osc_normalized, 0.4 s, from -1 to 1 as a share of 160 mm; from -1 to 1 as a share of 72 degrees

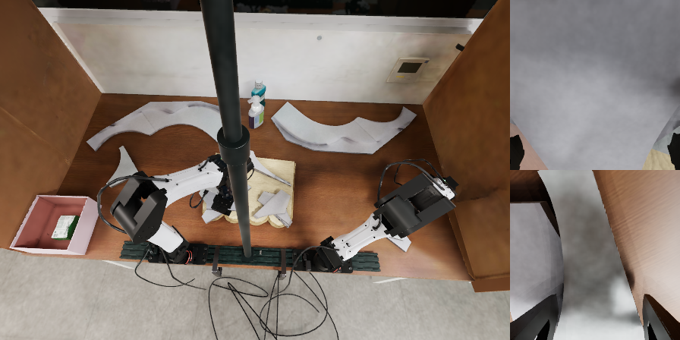R 177 -544 24, -1 -1 -100, -52 -85 1, 52. L 186 82 67, 0 -1 -100, 94 -33 0, 94. Camera -147 -30 916, 48 3 -87, 5 -100 -1

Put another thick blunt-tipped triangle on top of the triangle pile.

[0.025, -0.029, 0.231, -0.027, -0.013, 0.000, 0.76, 0.040, -0.011, 0.171, -0.016, -0.021, -0.002, -0.99]
